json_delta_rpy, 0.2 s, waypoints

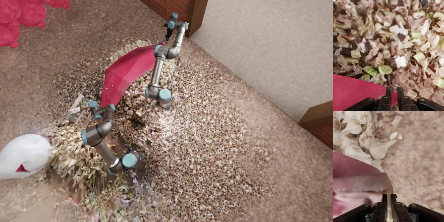R 349 -1083 114, 8 39 -92, -19 -90 -39, 9. L 589 105 56, 2 15 -99, 20 97 15, 13. Camera -276 161 1927, 12 -23 -97, -89 -46 0

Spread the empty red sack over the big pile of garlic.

{"right": {"position": {"x": 1.1, "y": 1.8, "z": -6.0}, "rotation": {"roll": 0.9, "pitch": 0.0, "yaw": 0.5}, "grip": 0.00}, "left": {"position": {"x": -0.3, "y": -1.6, "z": -6.0}, "rotation": {"roll": -0.8, "pitch": 0.1, "yaw": 0.0}, "grip": 0.00}}
